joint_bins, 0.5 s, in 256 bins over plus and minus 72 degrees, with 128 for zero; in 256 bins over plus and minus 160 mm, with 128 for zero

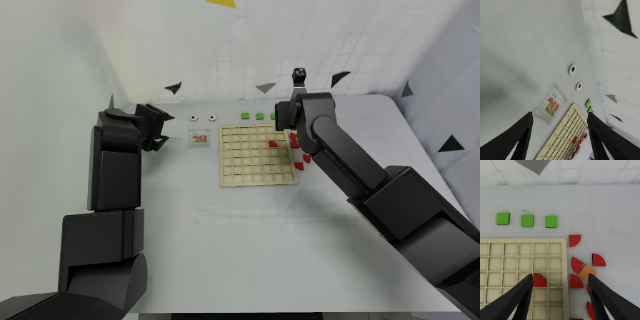R joints -28 14 42 -91 -19 -38 74, 611 -113 97, 54 3 -84, 5 -100 0, 59. L joints 16 -7 4 94 55 53 -61, 600 232 80, 60 -36 -71, 62 -36 70, 59. Torso joints 60. Base. Camera 220 24 555, 50 0 -87, 0 -100 0

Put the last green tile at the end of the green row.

128 131 130 125 127 127 128 153 128 128 128 128 128 128 128 153 128 128 128 128
